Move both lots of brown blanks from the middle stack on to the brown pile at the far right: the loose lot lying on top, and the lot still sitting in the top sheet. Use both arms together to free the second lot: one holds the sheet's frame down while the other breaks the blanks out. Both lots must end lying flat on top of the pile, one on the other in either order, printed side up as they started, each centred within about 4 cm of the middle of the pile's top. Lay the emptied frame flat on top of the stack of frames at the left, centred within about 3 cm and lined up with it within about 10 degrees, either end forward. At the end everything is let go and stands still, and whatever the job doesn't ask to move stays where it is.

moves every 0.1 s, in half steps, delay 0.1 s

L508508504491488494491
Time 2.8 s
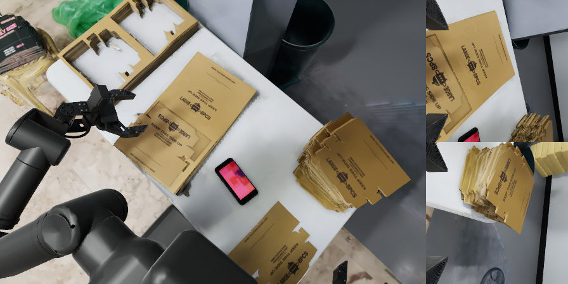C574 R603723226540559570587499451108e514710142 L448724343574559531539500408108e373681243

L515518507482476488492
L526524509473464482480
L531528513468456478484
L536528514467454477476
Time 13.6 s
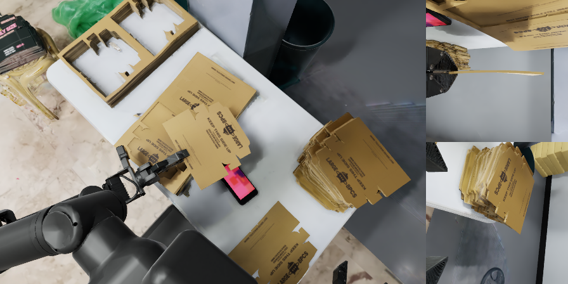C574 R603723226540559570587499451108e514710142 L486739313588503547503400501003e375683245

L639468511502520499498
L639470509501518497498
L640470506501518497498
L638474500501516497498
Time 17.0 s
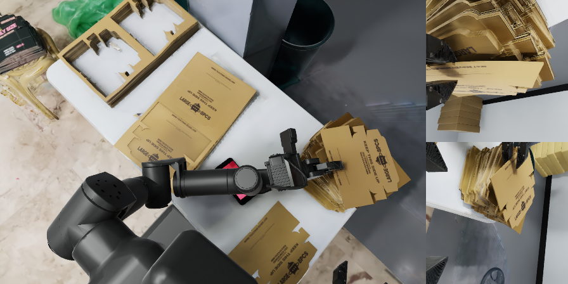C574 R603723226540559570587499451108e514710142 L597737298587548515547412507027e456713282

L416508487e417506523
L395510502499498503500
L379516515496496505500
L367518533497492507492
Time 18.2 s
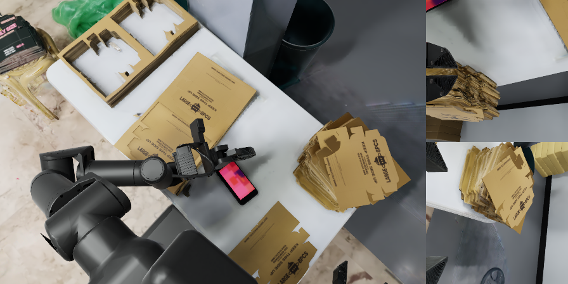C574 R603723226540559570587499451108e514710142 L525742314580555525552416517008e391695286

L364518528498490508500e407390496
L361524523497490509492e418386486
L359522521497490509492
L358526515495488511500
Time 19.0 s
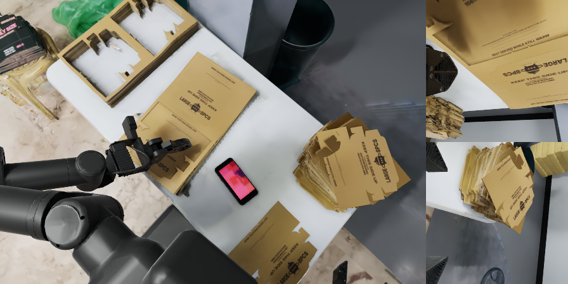C574 R603723226540559570587499451108e514710142 L473748323570561537553421530000e366659269

L354528510497480509500
L354528510495480511500
L357526511494478509500
L369530510496480508500e499472452
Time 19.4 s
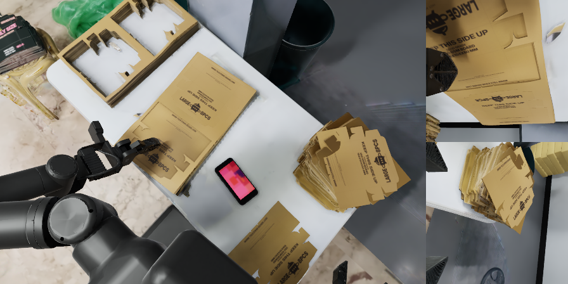C574 R603723226540559570587499451108e514710142 L446752326561565545551424539000e363650257

L379534508496484508500e501484466
L430538507497490507500
L472542505499496506500
L500532500
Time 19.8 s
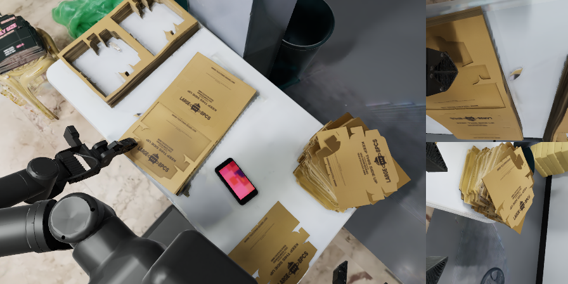C574 R603723226540559570587499451108e514710142 L431759327555568549551426545000e363649252

L500522500
L499514498
L499512498
L497510499
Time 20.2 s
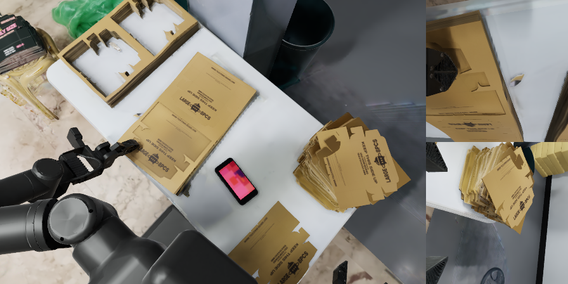C574 R603723226540559570587499451108e514710142 L431762327555568549551426545000e363651254

L498510501
L497506499
L496506498
L495506496
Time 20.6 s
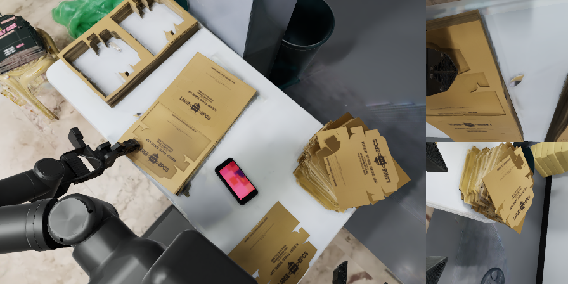C574 R603723226540559570587499451108e514710142 L431763328556567549551426544000e363652254

L495506496
L495506496
L495506496
L495506496
L495506496
L486508497
L477508499
L464508501
L454508500
L451508500
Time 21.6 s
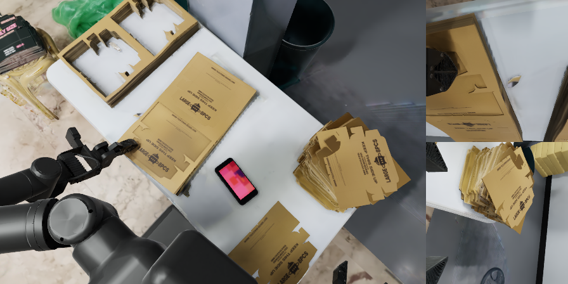C574 R603723226540559570587499451108e514710142 L428763328556567549550425544000e363651254

L451508500
L451508500
L451508500
L451508500
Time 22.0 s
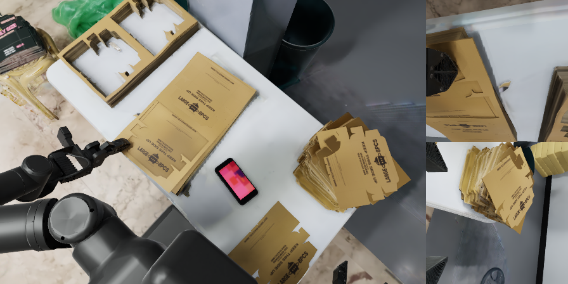C574 R603723226540559570587499451108e514710142 L422763329556566549550425544000e363649255

L450510501
L457510498
L463510496
L474486494
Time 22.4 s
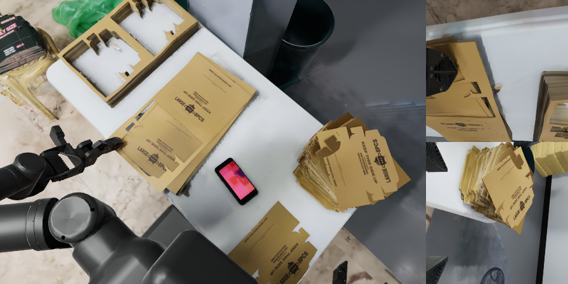C574 R603723226540559570587499451108e514710142 L416762330557566549550425543000e363647255

L481460494
L506466474502498499500
L525488451504496495500
L542506420506490491500
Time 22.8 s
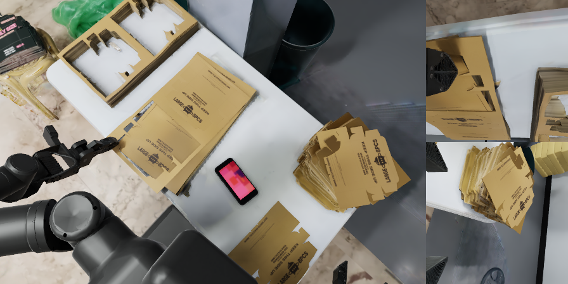C574 R603723226540559570587499451108e514710142 L415758325555566551549425544000e364644248

L553506408509488489500e518522403
L562506399509488489500e525524395
L561504405509488489500
L562502404508488487500
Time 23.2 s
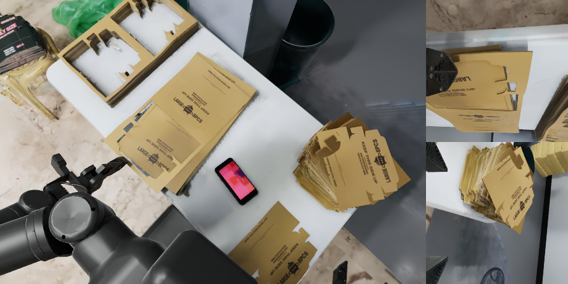C574 R603723226540559570587499451108e514710142 L426758307555558560541418541000e368648230

L560504403509488489500
L557506403509486489500
L557506403506486488500e533518448
L547508417506488491500e520514472
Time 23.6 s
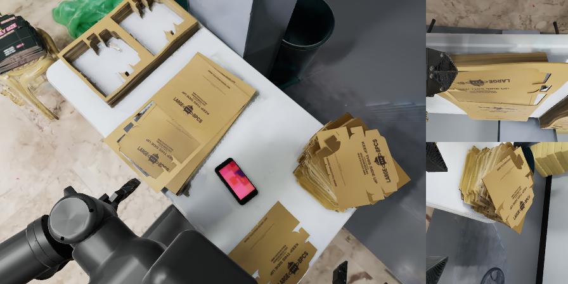C574 R603723226540559570587499451108e514710142 L436758291554549569532413537000e375651217

L541508428504492492500
L520524455508496490519
L500538476514500488519e501560516
L493536490513502491525e489556534
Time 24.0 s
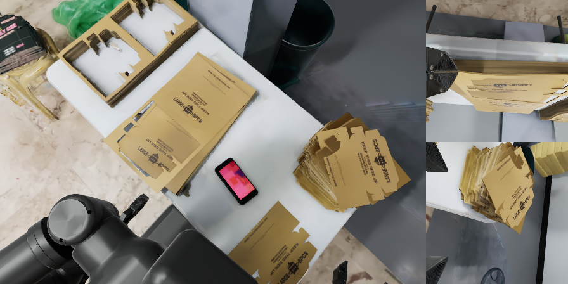C574 R603723226540559570587499451108e514710142 L441762279554538575522407531013e378657213

L501526494508502494515
L502512496503500498509
L499506498e495506511
Le494502512
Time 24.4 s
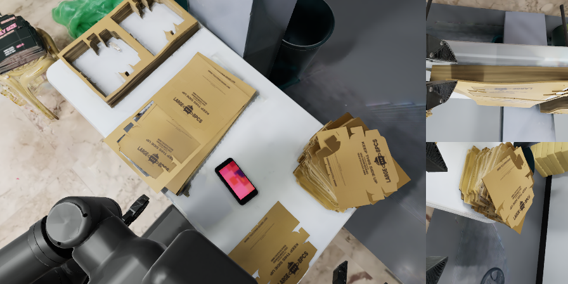C574 R603723226540559570587499451108e514710142 L441765279555534577520406527027e378663216

hold
hold
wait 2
L512502514
L523504530500498500500
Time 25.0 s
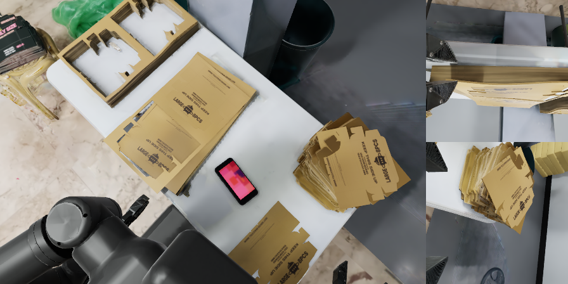C574 R603723226540559570587499451108e514710142 L441765279555534576520406528027e377664217

L533500541502496499500
L532500543502494499500e495530525
L533500541e494532531
L538500537501498497500
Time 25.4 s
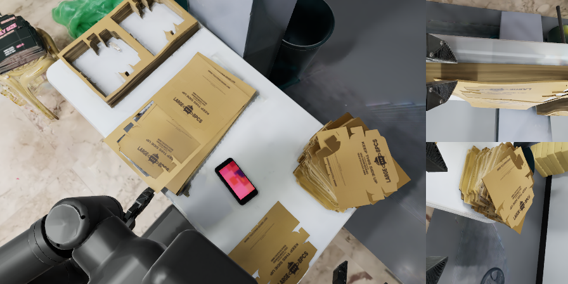C574 R603723226540559570587499451108e514710142 L446766286552535578520406528027e377668219

L529500531
L522500529
L514500520e494516523
L507498514e491510526
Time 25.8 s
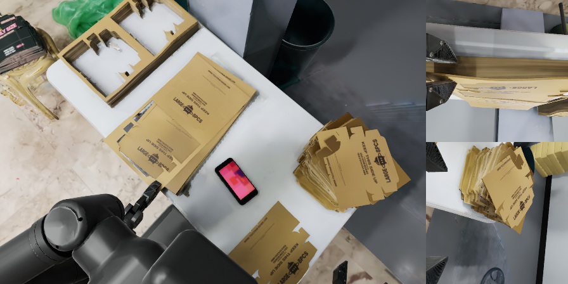C574 R603723226540559570587499451108e514710142 L451767293552534579519406529027e377673222

L508494504502500499481
L506494501500500500481
L503490501507500495477
L502490499513500491484
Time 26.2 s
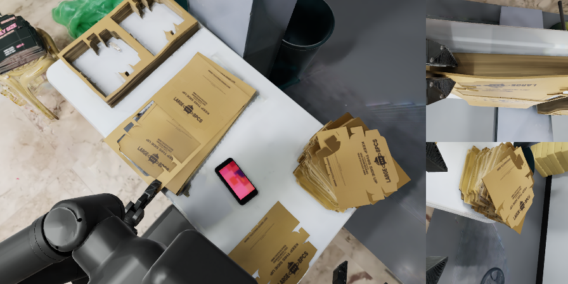C574 R603723226540559570587499451108e514710142 L452766293552532579518405526016e377674225

L503472501523500484485e506518505
L504454502528500481486e506518508
L503448501530500480490
L498452497530500480494
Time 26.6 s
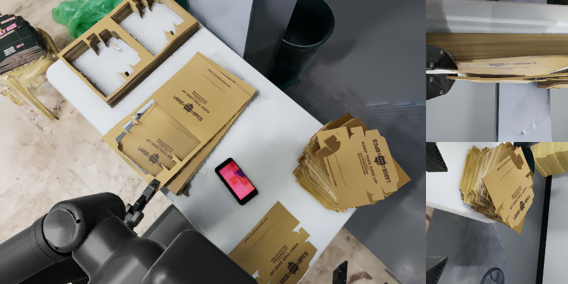C574 R603723226540559570587499451108e514710142 L452756294555508583505400506003e378677225

L498476497516500489500
L504488502507500495500
L502496503
L502494503
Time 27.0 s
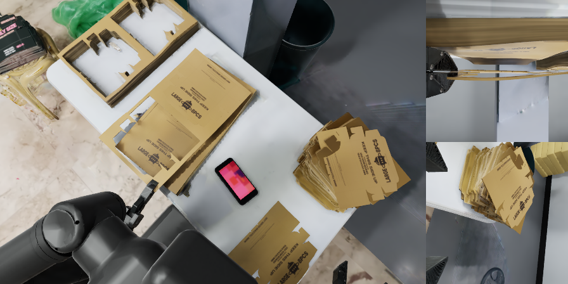C574 R603723226540559570587499451108e514710142 L452754293555500584500400500003e379678224

L502494503
L502494503
L502494503
L501496502
L503496501
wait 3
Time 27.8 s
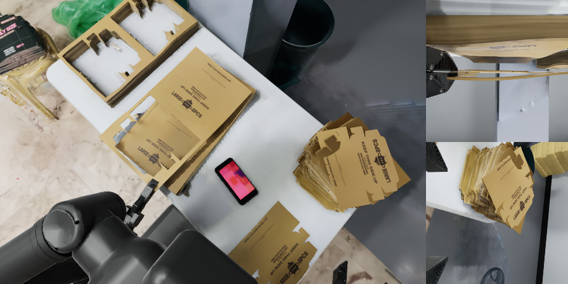C574 R603723226540559570587499451108e514711144 L452753293555500583500400500003e378678226

hold
R498496511511500509495 L509488499500512500498
R495492525524500520495 L518476498500522500498
R499486534538502530489 L525460497501536502498
R499482542545502537491 L529452497499542503498
R501482543549504539487e510524564 L538446498500544500498
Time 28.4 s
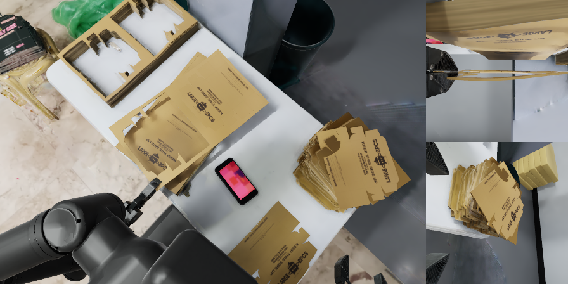C574 R601722234528549583585529455099e514714152 L457746293572500569500400500003e372672236

R502480545548504538491e509518559 L542448501500544500498
R506486537546504539487 L552448505500542500498
R501482543547502540490 L560448510500540500498
R503486539544502540486 L575448517500538500498
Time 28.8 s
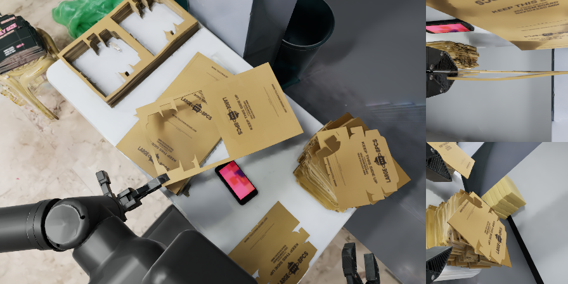C574 R599717244517523596571564471085e515717161 L468736294589500545500400500003e366664255

R502488538546502539490 L584450523500536500498
R500490539547502540487e496498491 L591446527502534499498e508494582
R493496543544500543491 L595446529502534499498e516502579
R492498545543500541487 L597444535501532497498
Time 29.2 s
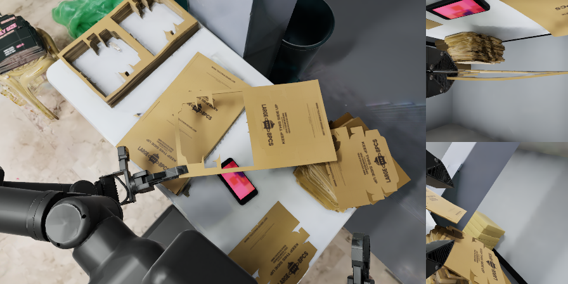C574 R599713252516495599549587497071e515717162 L486727298598501522501400501003e367662274

R493492546546500541490e494500499 L599442534502532496498
R490496548546498541486 L599444531503534498498
R490500548544498540490 L599444531503534498498
R491494543538498534489e500502507 L582454531503528498498
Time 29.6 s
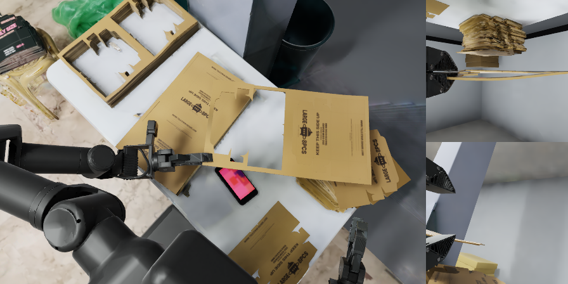C574 R599710259521470593527593524058e515718162 L503718303600500501500400501003e374662291

R489496537529498528493e504500502 L567464527503522501498
R492500520516498516500 L535484515501512502498
R492506510503498505500 L512494506
hold
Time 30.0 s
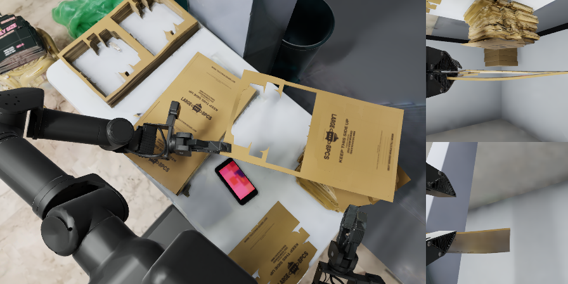C574 R598709265526458587512591540050e515718164 L514712307599500488500400499003e384657307

L499502503
L499500506
L499500506
hold
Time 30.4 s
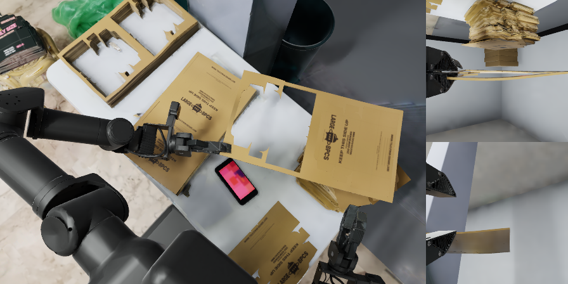C574 R598709265526458587512591540050e515718164 L514712307599500488500400499003e384657307

hold
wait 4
R507500524
R514498551
R518494568
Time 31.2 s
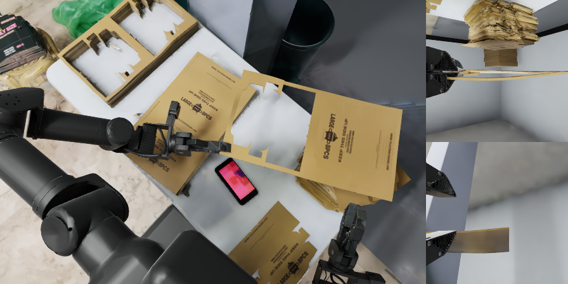C574 R599710270526459587512591540050e517718166 L514712307599500488500400500003e384658307

R517494571e544502518
R519494570e550500512
R510500571
R512498560501498502492
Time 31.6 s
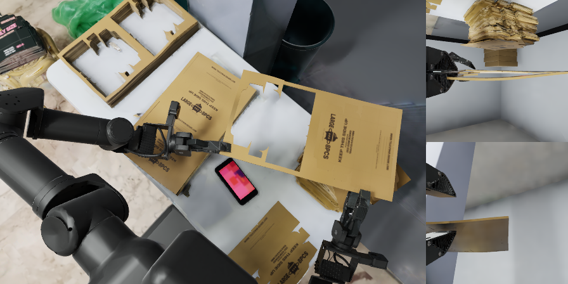C574 R602709283526458587512591540050e524719171 L514712307599500488500400500003e384658307

R513496547503500501492
R508496529500500500482e534496493
R502492513500500500486e533494475
R496498508497498499480
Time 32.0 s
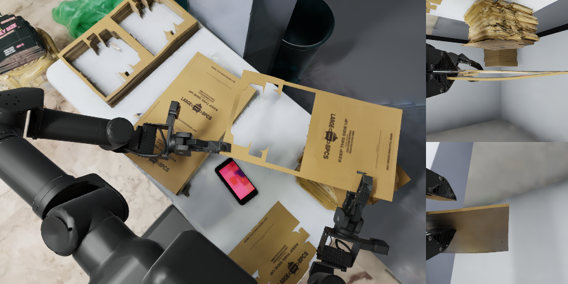C574 R605708289526458587513591540034e529718173 L514712307599500488500400500003e384658307

R495492506500498500486
R499482503500498500490e521494481
R501478502500498500494e528492474
R511480495 L501502497
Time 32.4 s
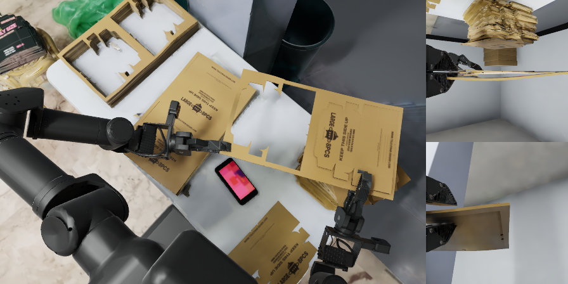C574 R605706289526459587512591539025e533718170 L514711308599499489499400500003e384658307

R521482488 L501504497
R513492474502502499508 L499504498
R504504461e509490457
R490520454501500502514e504488446
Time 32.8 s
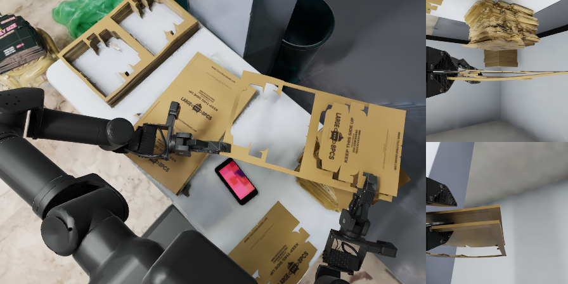C574 R607705285526458587512591541023e535716165 L514712307599500488500400500003e384658307

R484524455
R482522456
R488514455500500500496
R491510455500502500504
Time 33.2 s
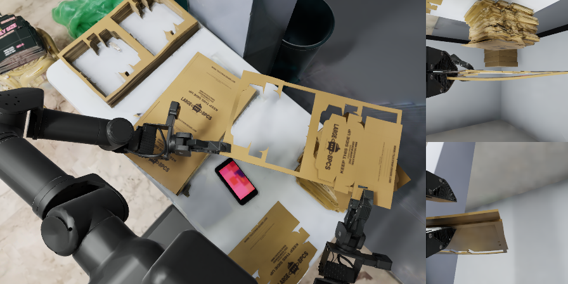C574 R603709276525458587512591541035e534714156 L514712307599500488500400500003e384658307

R492508457
R494504470477500506500e490480444
R499502481457500512496e491472431
R495496489455500512483
